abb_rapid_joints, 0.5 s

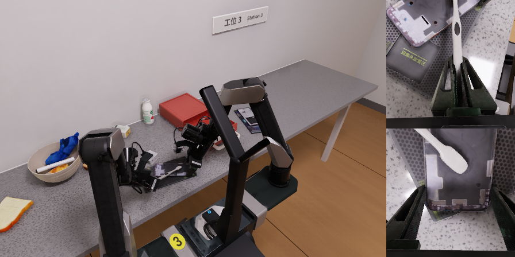R joints 48 113 -42 -12 0 -9, 241 -56 19, 26 36 -89, 82 -57 1, 73. L joints -31 106 -23 -32 -30 30, 226 92 50, 14 -72 -68, -95 -30 12, 10. Camera -393 373 800, 65 -47 -60, -59 -81 0
T_ROB_R: MoveAbsJ [47.7,112.8,-42.5,-12.0,-0.3,-8.7], vmax, fine, tool0;
T_ROB_R: g_MoveTo 73.4;
T_ROB_L: MoveAbsJ [-31.0,105.6,-23.1,-32.2,-30.5,30.1], vmax, fine, tool0;
T_ROB_L: g_MoveTo 10.2;

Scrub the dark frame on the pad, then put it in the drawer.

T_ROB_R: g_MoveTo 63.7;
T_ROB_L: MoveAbsJ [-19.4,103.6,-25.9,-18.6,-35.8,42.6], vmax, fine, tool0;
T_ROB_L: g_MoveTo 0.0;
